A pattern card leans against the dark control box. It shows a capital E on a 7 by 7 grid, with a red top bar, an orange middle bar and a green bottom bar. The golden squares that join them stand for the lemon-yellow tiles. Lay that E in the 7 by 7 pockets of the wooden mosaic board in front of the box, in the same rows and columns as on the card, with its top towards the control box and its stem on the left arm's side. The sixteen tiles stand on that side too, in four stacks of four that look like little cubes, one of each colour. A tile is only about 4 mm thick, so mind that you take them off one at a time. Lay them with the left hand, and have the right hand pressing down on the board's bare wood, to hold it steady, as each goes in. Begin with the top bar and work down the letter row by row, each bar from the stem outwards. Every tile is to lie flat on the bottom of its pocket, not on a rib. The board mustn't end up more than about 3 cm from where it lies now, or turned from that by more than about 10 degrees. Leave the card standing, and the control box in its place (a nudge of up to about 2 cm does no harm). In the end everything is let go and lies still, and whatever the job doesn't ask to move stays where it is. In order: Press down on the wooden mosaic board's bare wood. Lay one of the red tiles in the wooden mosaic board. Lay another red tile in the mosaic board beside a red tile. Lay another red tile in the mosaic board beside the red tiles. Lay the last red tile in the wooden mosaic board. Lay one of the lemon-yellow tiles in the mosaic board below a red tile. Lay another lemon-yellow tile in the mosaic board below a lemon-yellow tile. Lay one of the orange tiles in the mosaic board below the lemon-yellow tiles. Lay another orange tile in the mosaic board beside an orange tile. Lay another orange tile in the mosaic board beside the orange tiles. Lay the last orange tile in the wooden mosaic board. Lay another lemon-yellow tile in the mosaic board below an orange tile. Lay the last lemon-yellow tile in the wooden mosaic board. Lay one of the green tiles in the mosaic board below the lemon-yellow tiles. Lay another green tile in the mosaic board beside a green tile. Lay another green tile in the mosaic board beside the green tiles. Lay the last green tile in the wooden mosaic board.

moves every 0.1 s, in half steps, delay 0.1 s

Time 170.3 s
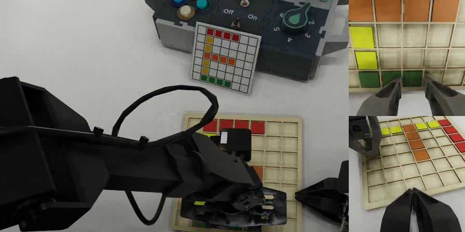C563 R528679297422555528535501594000 L502679287501600499599499487027

R502506500
R502506500 L500490500
R502506500 L500480500
R502506500 L477472514500496500520
R502506500 L454468527502494498520
R502506500 L428474537500492500512
R502506500 L419480542500492500500
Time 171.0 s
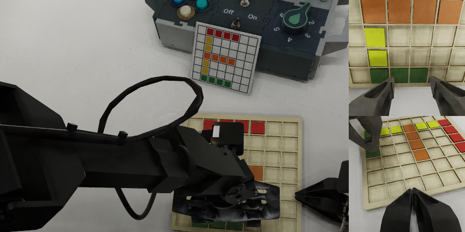C563 R528679297422555528535501594000 L496674290501600499599499488046

R502506500 L430486535500494500500
R502506500 L432490533500494500500
R502506500 L426494533500494502500
R502506500 L420494538500492500500
